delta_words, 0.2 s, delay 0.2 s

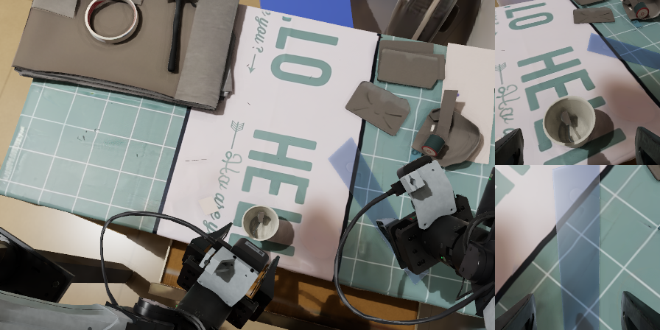R 218 698 96, -29 87 40, 87 6 48, 58. L 1 671 50, 50 48 72, 82 0 -57, 75. Camera 767, 0 97 24, 100 0 0

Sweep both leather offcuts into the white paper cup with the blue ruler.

R right 3 up 21 away 10 tipaway 4 ccw 1 tipright 1 open 1 L left 6 up 10 away 4 tipaway 1 ccw 1 open 1
